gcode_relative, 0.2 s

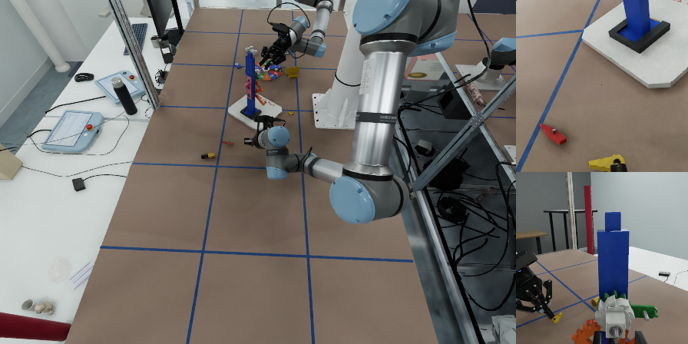R 396 -47 250, 59 76 -27, 79 -62 -3, 34. L 437 300 69, 35 -55 -76, -94 -24 -26, 4. Camera 383 1114 1006, 2 -57 -82, -100 -4 0

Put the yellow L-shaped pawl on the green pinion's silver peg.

T1 G91 G1 X0.0 Y0.0 Z0.0 A0.0 B0.0 C0.0 S33.6
T2 G91 G1 X-20.1 Y-4.7 Z0.2 A10.9 B-6.2 C-8.6 S0.0
